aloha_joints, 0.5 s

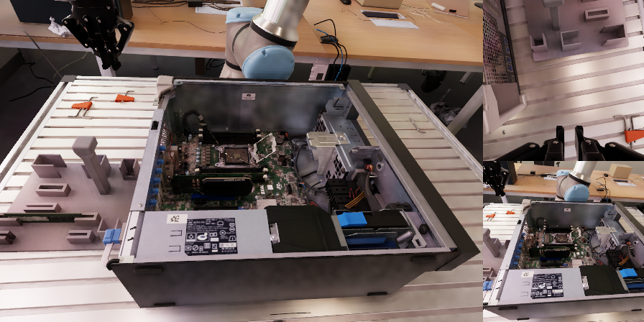R joints 12 -107 126 -109 -90 -247, 203 -310 192, 0 1 -100, -19 -98 -1, 15. Camera 767 -94 484, -68 10 -73, 7 99 7
[0.206, -1.866, 2.199, -1.900, -1.565, -4.313, 0.18]

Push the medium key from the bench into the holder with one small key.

[0.282, -1.865, 2.134, -1.842, -1.568, -3.423, 0.17]
